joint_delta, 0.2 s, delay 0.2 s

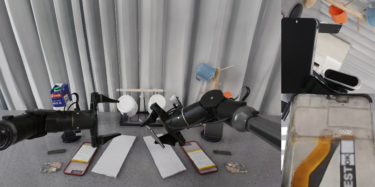R joints 14 113 -100 50 56 11, 452 -46 152, 32 72 -61, -12 -61 -78, 73. L joints -7 107 -82 -88 53 -13, 461 79 196, 48 -85 -23, 50 5 87, 98. Camera 5 -8 476, 92 0 -39, 0 -100 0

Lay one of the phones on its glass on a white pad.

R531515472310437482487 L502503503501500503501
